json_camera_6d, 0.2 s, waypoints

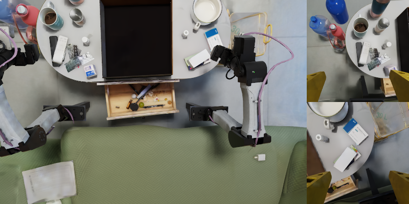R 309 -195 882, 3 -41 91, 94 32 11, 89. L -480 -195 748, -6 -55 83, 100 -1 7, 94. Camera 1101, 7 8 -99
{"right": {"position": [0.309, -0.195, 0.882], "rotation": [0.332, -0.858, -0.391, 0.943, 0.315, 0.109], "gripper": 0.089}, "left": {"position": [-0.480, -0.195, 0.748], "rotation": [0.033, -0.832, -0.554, 0.998, -0.006, 0.068], "gripper": 0.094}}

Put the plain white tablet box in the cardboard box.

{"right": {"position": [0.279, -0.203, 0.928], "rotation": [0.582, -0.753, -0.307, 0.808, 0.578, 0.115], "gripper": 0.088}, "left": {"position": [-0.480, -0.195, 0.748], "rotation": [0.033, -0.832, -0.554, 0.998, -0.005, 0.068], "gripper": 0.094}}
